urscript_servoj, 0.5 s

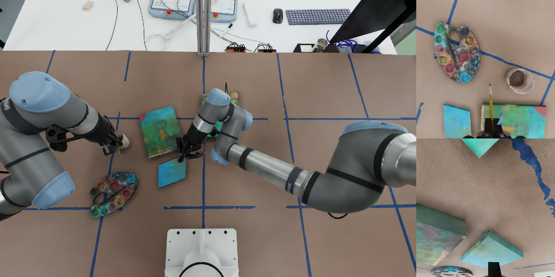R joints 33 -26 31 -25 156 129, 386 88 46, -56 49 -67, -65 -76 0, 0. L joints -42 -108 -121 -84 -119 -170, 405 284 211, 2 -6 -100, 94 33 0, 5. Camera 194 -4 829, 34 -2 -94, -1 -100 2
servoj([0.5736, -0.4454, 0.5456, -0.4311, 2.7148, 2.2566]) # right
rq_move(255) # right
servoj([-0.7407, -1.8805, -2.1101, -1.4673, -2.0738, -2.9715]) # left
rq_move(241) # left

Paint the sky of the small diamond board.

servoj([0.5685, -0.4036, 0.4424, -0.3654, 2.7098, 2.2605]) # right
rq_move(254) # right
servoj([-0.6785, -1.9356, -2.0667, -1.3730, -2.0361, -3.1683]) # left
rq_move(255) # left
